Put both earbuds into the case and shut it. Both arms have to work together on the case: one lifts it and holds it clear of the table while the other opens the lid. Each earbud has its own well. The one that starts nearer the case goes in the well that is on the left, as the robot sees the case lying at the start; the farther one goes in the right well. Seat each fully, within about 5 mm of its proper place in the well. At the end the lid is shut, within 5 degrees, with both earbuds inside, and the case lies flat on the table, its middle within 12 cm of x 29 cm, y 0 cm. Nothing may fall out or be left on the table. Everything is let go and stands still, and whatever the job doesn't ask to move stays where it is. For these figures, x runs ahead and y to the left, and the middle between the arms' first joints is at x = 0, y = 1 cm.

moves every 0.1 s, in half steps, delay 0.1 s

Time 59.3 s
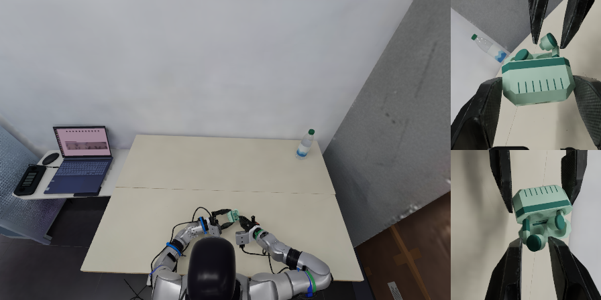C550 R523732341446549569490415552019e581691279 L517734344594501533522574436054e449726292

R486504501
R484504501
R488502501
R490502501
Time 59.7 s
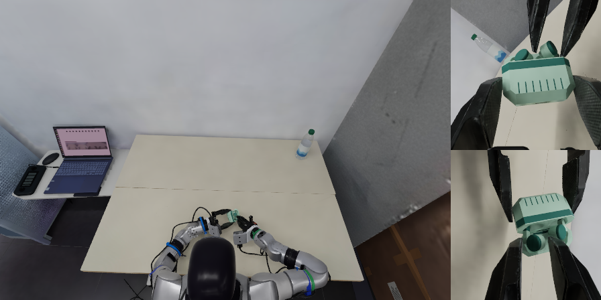C550 R521733342446549568490415552019e580694280 L517734344594501533522574436054e449726292

R490502501
R490502501
R492500501
R494500500
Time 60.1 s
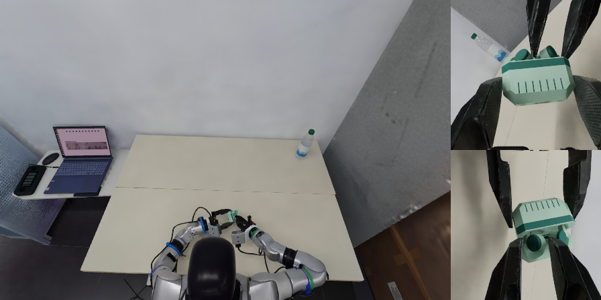C550 R520733342446549568490415552019e579695281 L517734345594501533522574436054e448726292

R494500498
R494498498 L502496498
R496498498 L502496498
R496498498 L502496498
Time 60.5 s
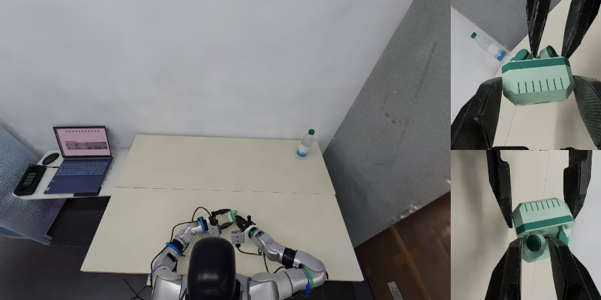C550 R520734342446549569489415552019e579695281 L517734345594501534522574436054e448726292

R496498498 L502496498
R496498498 L502496498
R496498498 L502498498
R496498498 L502498498
R496498498
R496500498
R496500498
hold
R498500498500498500514
R498500500500498500505
hold
